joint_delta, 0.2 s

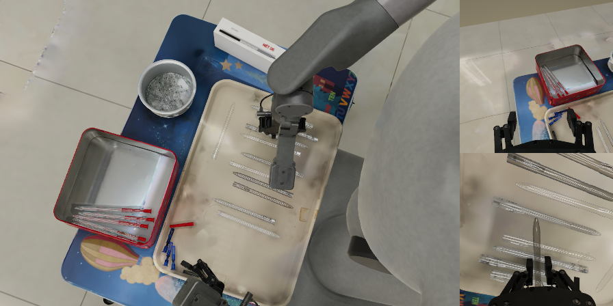R joints 12 36 -68 -92 -43 35 58, 209 -144 18, 0 0 -100, 94 33 0, 16. L joints 58 21 1 -128 -11 12 3, 266 212 233, 82 -14 -55, -18 -98 -2, 70. Camera 182 208 1107, 9 -25 -96, -94 -35 0

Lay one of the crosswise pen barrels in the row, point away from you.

R500500500500500500500497
